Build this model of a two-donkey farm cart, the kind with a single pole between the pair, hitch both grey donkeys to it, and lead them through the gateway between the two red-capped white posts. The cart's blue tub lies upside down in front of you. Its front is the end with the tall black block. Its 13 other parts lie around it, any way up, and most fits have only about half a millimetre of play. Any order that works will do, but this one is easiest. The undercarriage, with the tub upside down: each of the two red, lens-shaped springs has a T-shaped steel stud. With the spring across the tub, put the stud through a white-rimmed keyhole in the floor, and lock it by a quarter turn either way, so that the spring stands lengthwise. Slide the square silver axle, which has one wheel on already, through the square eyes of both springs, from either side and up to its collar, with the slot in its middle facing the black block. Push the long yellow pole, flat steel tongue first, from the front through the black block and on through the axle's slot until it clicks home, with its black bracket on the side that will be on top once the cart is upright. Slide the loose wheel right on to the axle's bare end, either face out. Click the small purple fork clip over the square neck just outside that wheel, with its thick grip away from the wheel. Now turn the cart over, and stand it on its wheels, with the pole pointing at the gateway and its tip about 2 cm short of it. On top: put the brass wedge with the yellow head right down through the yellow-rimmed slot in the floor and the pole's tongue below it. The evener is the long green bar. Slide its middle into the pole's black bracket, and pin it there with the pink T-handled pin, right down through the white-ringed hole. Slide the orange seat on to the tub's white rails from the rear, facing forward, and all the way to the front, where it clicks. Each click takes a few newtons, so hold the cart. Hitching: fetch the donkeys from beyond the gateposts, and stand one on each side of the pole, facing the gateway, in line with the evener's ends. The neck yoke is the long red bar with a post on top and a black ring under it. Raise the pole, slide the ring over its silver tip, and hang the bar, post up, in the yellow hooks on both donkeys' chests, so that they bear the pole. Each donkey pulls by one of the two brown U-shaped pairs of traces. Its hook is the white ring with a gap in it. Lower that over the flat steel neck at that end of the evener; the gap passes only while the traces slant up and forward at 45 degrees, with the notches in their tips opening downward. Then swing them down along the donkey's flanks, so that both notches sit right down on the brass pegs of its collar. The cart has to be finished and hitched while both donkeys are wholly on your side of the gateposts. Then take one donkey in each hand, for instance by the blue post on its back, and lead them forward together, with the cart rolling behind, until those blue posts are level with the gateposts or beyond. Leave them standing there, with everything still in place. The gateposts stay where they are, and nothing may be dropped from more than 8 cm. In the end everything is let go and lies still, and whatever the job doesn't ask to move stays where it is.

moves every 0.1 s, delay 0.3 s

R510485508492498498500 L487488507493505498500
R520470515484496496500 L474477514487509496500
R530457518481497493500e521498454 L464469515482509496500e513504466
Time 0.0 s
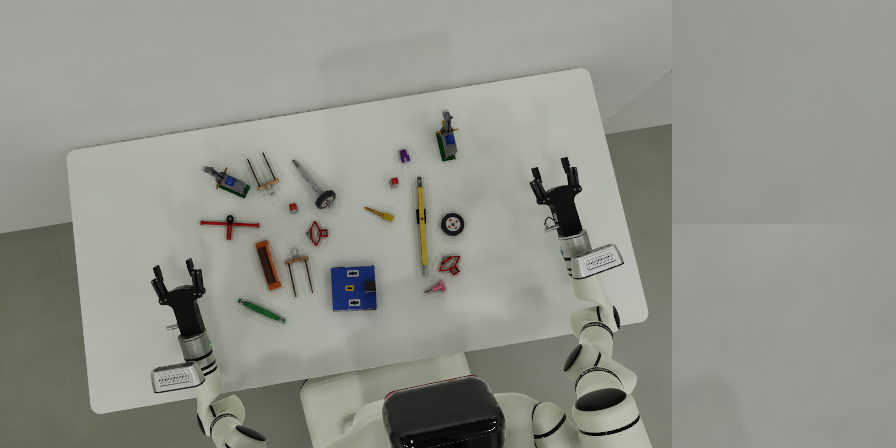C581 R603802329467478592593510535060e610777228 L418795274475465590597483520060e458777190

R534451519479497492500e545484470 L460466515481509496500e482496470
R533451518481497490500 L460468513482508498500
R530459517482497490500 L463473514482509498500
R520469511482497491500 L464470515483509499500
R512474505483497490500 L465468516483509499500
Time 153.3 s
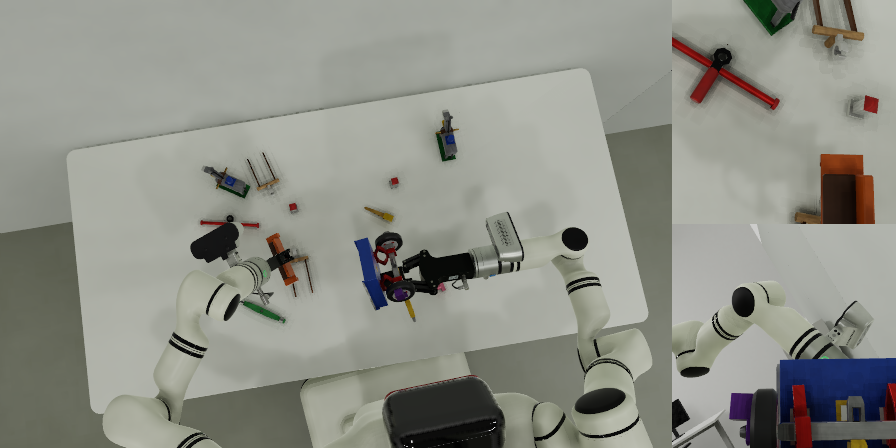C581 R524791269402501481485550585022e614773236 L470819281526592530584463540006e426746208

L516474498502496480495
L516473499502496480495
L516474499502496480495
L518473499502497479495
L517473498501497479495
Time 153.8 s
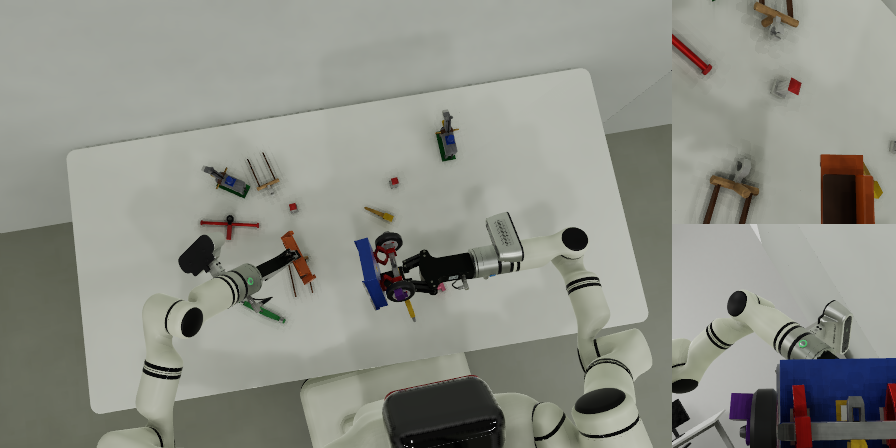C581 R524791269402501481485550585022e614773236 L477806281552576539563435543006e424750197

L518473498500497479495
L518473499500498479495
L518472499500499479495
L518471499500500479495
L518471499500500479495
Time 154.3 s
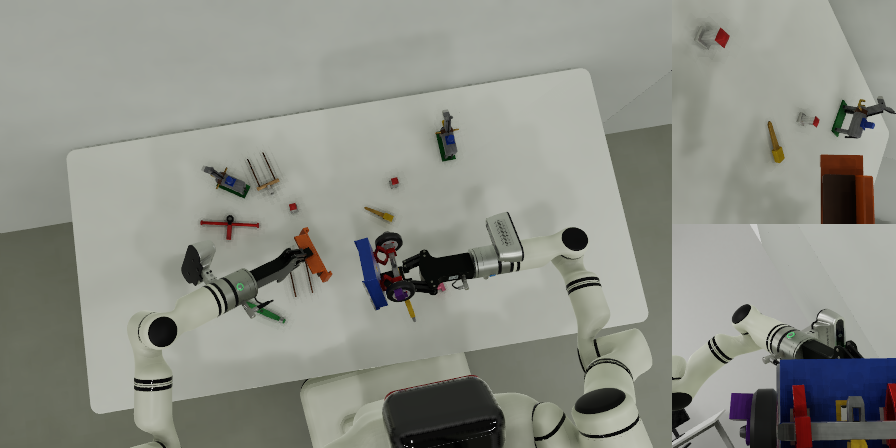C581 R524791269402501481485550585022e614773236 L485792281573552544533416543006e427756192

L518471499499501479495
L517472498499502479495
L517472499500502481495
L512481500500501488495
L510484500500502490495
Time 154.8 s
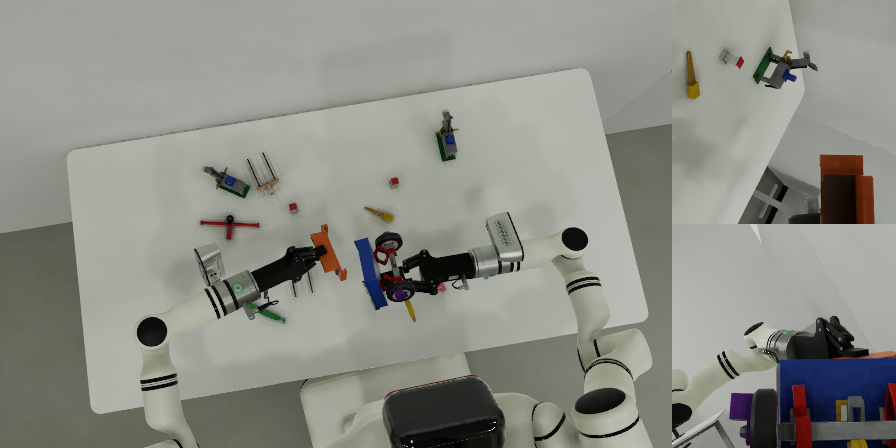C581 R524791269402501481485550585022e614773236 L493779280587522545501410544006e432762192

L509483500500502489495
L510483499500502489495
L508486499500502491495
L506490500500501495495
L506496499501501497495
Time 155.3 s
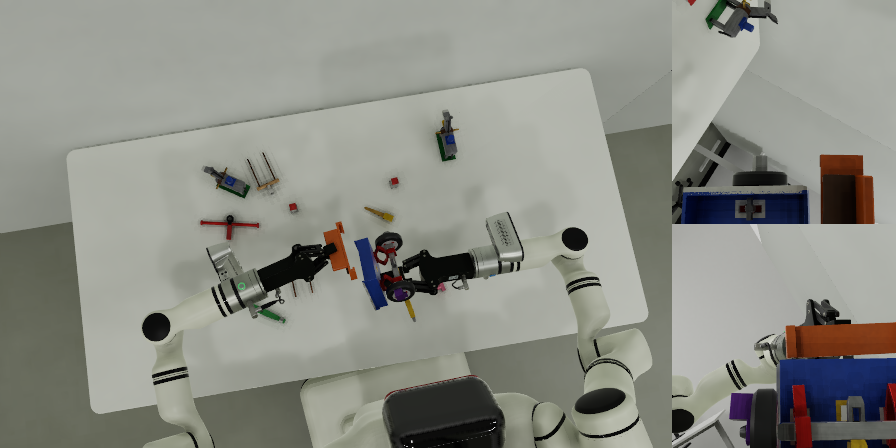C581 R524791269402501481485550585022e614773236 L498770280590503543482412545006e437765194

L505500497501501497495
L505503495500501497495
L506503495500501497495
L506503495
L504501497
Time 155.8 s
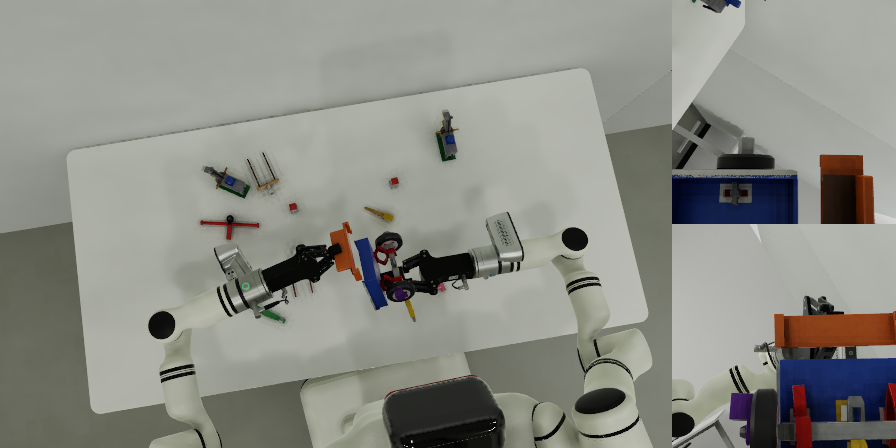C581 R524791269402501481485550585022e614773236 L500768279591496541476414544006e439767195

L503499498
L502499499
L502499499
L502499499
L502498499
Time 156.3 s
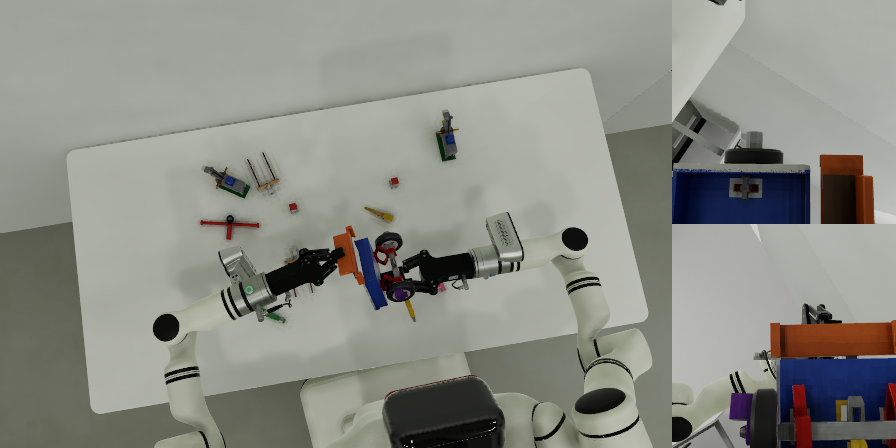C581 R524791269402501481485550585022e614773236 L501769278591494541474414545006e441768194

L502499499
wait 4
L499501500499499499495
L499503500
L500503500
L500503499
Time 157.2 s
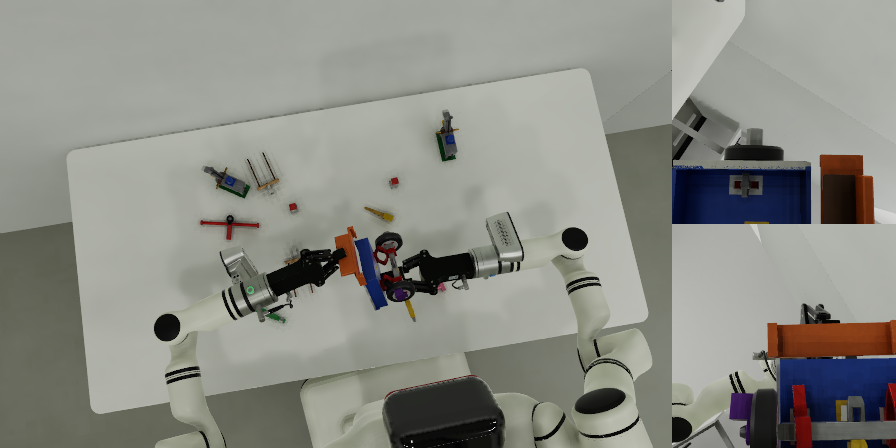C581 R524791269402501481485550585022e614773236 L501769278591494541474414545006e441768194

L501503498
L501503499
L502503499
L502504499
L502505497
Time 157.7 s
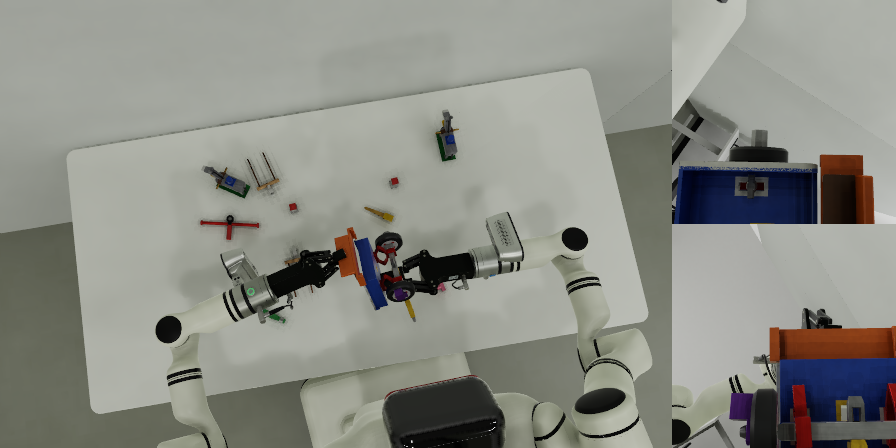C581 R524791269402501481485550585022e614773236 L502770278591493541473415545006e441769193

L502507496
L503507496
L503506497
R500498501 L503506497
R500498501 L503506497
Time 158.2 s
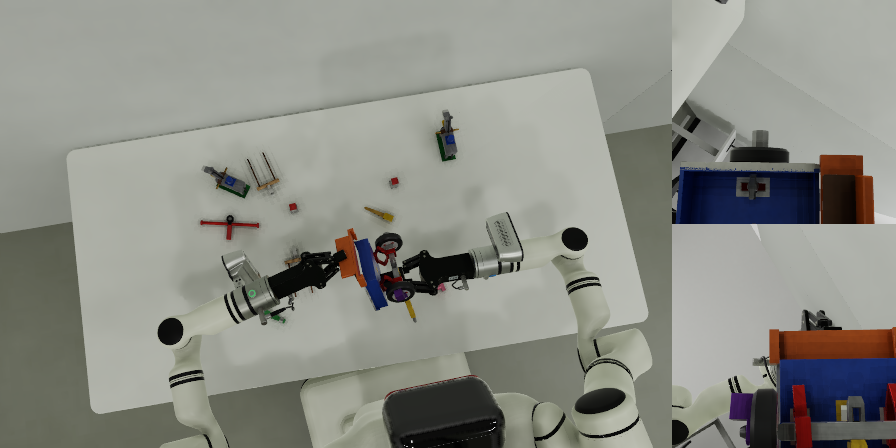C581 R524791269402502481485550585022e614773236 L502771277590492542472415544006e442770192

R500498501 L503506497
L503506497
L503505497
L503505497
L503506497
L503506497
L503506497
L503506497
R501505497
R501505497
R500504498
R500503498
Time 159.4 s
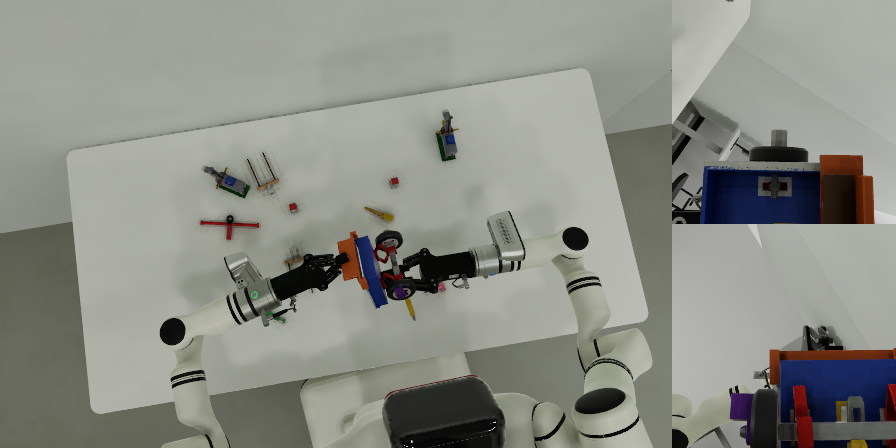C581 R524789270402500482484550585022e614773236 L503773276591493541473415545006e442770192

R500503498
R500502498
hold
hold
hold
